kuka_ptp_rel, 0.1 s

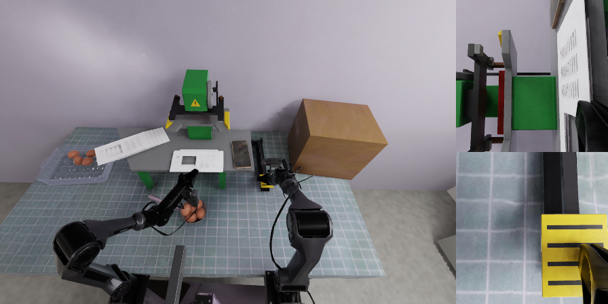R joints 0 99 -62 6 27 -5, 417 -288 85, 47 1 -88, 2 -100 0, 0. L joints -40 91 -37 -9 -51 101, 373 52 204, 86 -51 0, 0 0 -100, 2. Camera -69 -65 893, 63 -2 -78, 0 -100 3

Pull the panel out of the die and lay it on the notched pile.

L: PTP_REL {A1 0.06, A2 0.04, A3 -0.15, A4 0.07, A5 0.13, A6 -0.05}
L: GRIP(0.0)
